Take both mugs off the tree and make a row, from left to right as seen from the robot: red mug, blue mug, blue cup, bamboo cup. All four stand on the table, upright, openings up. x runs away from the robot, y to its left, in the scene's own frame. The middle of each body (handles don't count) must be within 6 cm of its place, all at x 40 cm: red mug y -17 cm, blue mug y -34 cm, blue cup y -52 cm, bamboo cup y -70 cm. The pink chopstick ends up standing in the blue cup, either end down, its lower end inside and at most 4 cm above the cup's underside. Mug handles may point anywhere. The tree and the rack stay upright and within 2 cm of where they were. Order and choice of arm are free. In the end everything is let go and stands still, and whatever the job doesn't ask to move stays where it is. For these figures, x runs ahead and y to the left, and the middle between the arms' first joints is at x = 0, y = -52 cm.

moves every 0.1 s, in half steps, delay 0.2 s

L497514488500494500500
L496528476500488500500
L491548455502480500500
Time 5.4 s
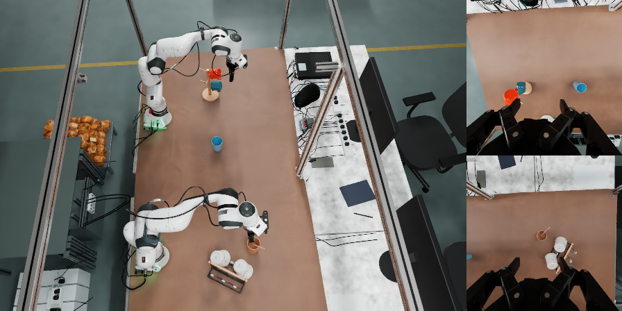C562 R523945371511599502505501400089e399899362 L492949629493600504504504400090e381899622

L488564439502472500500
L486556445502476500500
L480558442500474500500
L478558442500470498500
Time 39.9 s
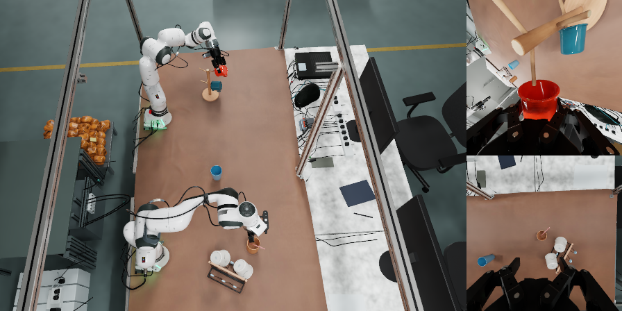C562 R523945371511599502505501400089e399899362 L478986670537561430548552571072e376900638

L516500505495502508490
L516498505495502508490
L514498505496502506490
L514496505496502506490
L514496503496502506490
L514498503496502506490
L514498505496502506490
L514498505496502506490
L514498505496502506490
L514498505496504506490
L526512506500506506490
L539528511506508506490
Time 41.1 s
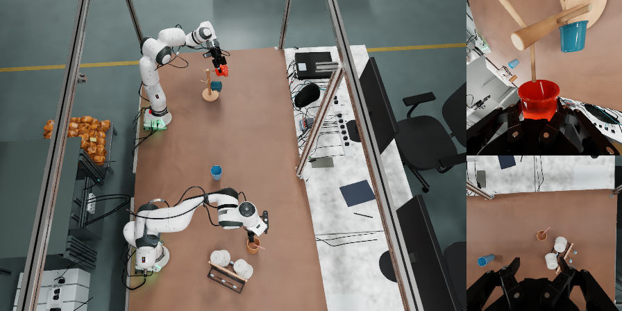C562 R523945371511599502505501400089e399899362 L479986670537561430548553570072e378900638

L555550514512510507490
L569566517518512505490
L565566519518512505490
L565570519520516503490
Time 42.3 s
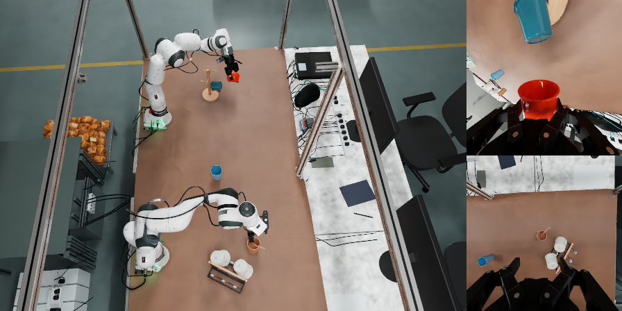C562 R523945371511599502505501400089e399899362 L501999672527575440555539574072e398909642

L553572516532522506490
L559580516536522507490
L547562515528518506490
L547566511532520506490
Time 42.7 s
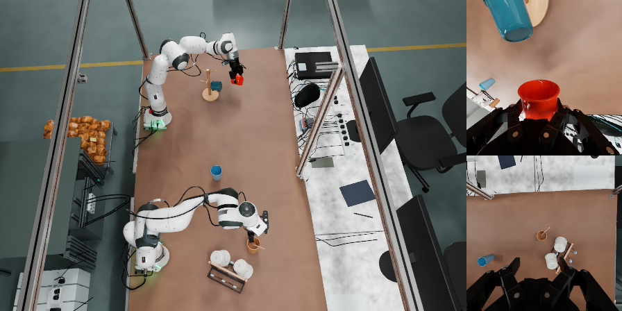C562 R523945371511599502505501400089e399899362 L508999672522583448559531574072e405913642

L549570512537522509490
L547566509537520509490
L552570500543522509490
L553574494547522509490
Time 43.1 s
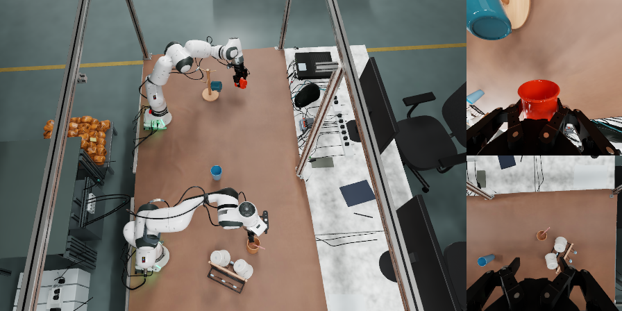C562 R523945371511599502505501400089e399899362 L516999672516590461566520573072e412918639

L547572487553522512490
L539568481557522512490
L526558474559520514490
L514548471559520514490
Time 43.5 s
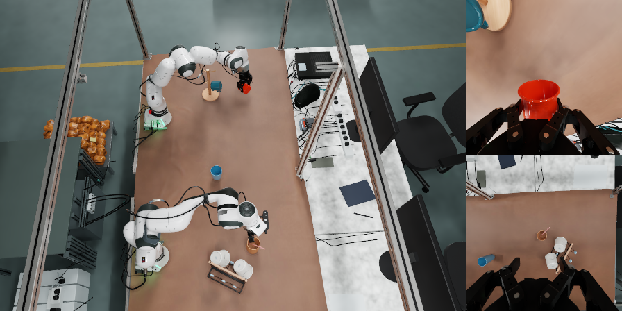C562 R523945371511599502505501400089e399899362 L521999668511597478571508569072e417921634

L495536464559518514490
L481528459559516514490
L465516453559514516490
L458510447559514516490
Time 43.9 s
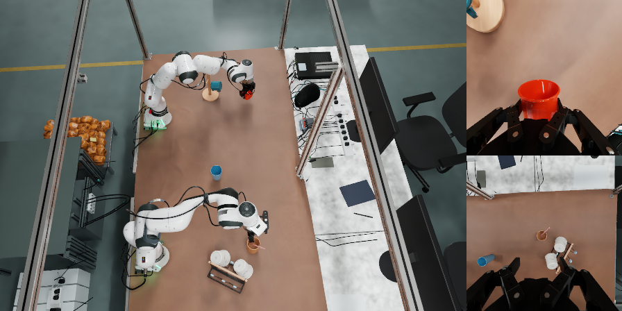C562 R523945371511599502505501400089e399899362 L523999660503600505577495563072e420923622

L450502444557512516490
L446496444555512516490
L453492463545508513490
L448488466543506515490
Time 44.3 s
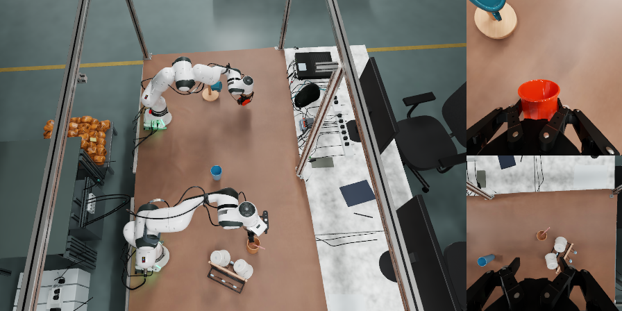C562 R523945371511599502505501400089e399899362 L517999648495595530581486557072e418922609

L446486470543506517490
L448484472541504517490
L445484462543504517490
L445482460543504517490
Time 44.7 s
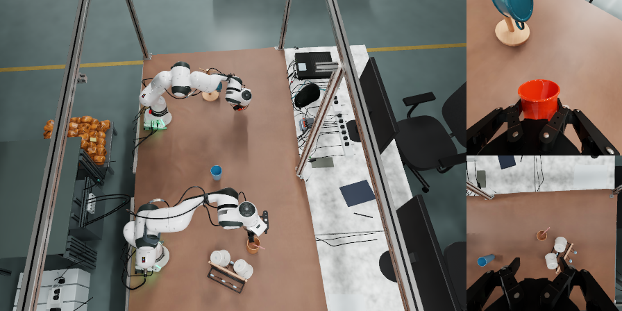C562 R523945371511599502505501400089e399899362 L508999638488589545583484553072e415922599

L443480458545504517490
L443480458543504517490
L445480458543502519490
L449478460543502519490
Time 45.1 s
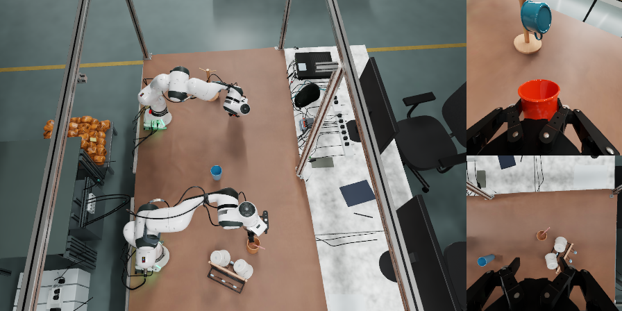C562 R523945371511599502505501400089e399899362 L497999628479579557585485551072e413923590

L473478478535504513490
L478480474535504513490
L472482468535502515490e497552434
L463482459539502519490e495560427
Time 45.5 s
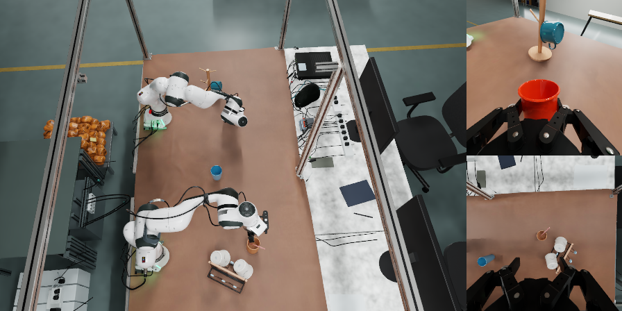C562 R523945371511599502505501400089e399899362 L487999619472569566586487550072e410927582

L474484464533502514490
L471492456531500514490
L465496451529498516490
L458496445531496520490
